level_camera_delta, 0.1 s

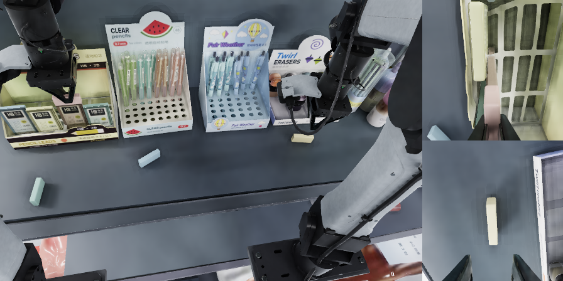R 267 484 410, -1 100 -2, 4 2 100, 30. L -239 436 395, -2 100 -1, -22 0 98, 9. Camera 554, 7 82 57, 100 -9 0

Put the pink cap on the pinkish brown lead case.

R501508501501498500501 L500500500500500500494
